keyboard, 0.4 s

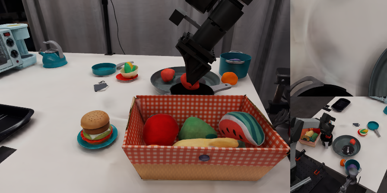R 116 214 474, -57 81 13, 25 2 97, 35. Camera 318, -2 48 88, 100 5 0

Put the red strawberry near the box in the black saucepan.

> a7 f25 s1 x35
